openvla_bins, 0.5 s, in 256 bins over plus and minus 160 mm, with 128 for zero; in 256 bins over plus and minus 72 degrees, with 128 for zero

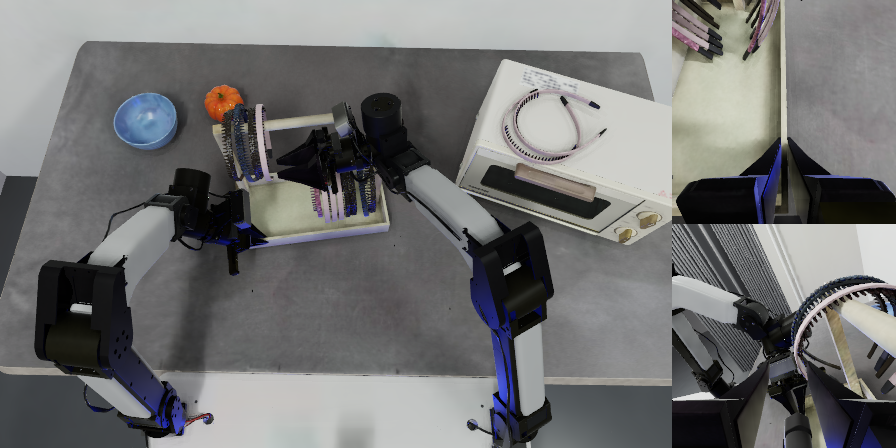R -88 -94 806, -98 19 4, -10 -66 74, 35. L -147 32 955, 64 22 73, 13 92 -38, 5. Camera 929, -1 -38 -93

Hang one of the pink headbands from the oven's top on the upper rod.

180 150 129 150 144 130 69 128 128 128 128 128 128 0
